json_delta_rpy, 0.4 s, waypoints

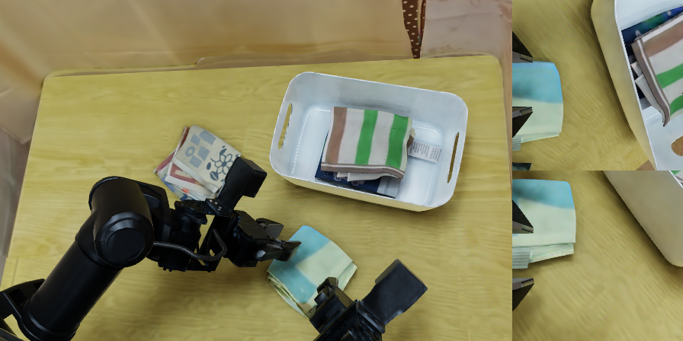R 220 -114 79, 32 14 -94, -37 -89 -26, 45. L 272 10 80, 28 -51 -81, -36 -84 40, 44. Camera 218 -135 860, 18 29 -94, 38 -90 -20

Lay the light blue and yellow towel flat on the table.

{"right": {"position": {"x": 3.4, "y": 6.2, "z": -42.0}, "rotation": {"roll": -0.2, "pitch": 0.0, "yaw": 0.0}, "grip": 0.41}, "left": {"position": {"x": -1.5, "y": -1.3, "z": -43.6}, "rotation": {"roll": -0.1, "pitch": 0.4, "yaw": 0.2}}}
